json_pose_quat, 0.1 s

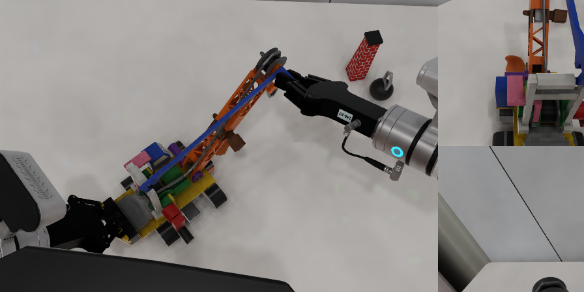R 404 -139 220, 65 70 -30, 50 -68 -53, 14. L 260 109 98, 36 -50 -79, -80 -60 2, 12. Camera 97 -34 756, 38 -2 -93, -4 -100 0
{"right": {"position": [0.404, -0.139, 0.220], "rotation": [0.385, -0.800, -0.097, -0.450], "gripper": 0.014}, "left": {"position": [0.260, 0.109, 0.098], "rotation": [0.153, 0.847, -0.421, 0.287], "gripper": 0.012}}

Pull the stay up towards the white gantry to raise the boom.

{"right": {"position": [0.405, -0.139, 0.220], "rotation": [0.385, -0.799, -0.097, -0.451], "gripper": 0.000}, "left": {"position": [0.261, 0.109, 0.098], "rotation": [0.152, 0.846, -0.421, 0.288], "gripper": 0.000}}
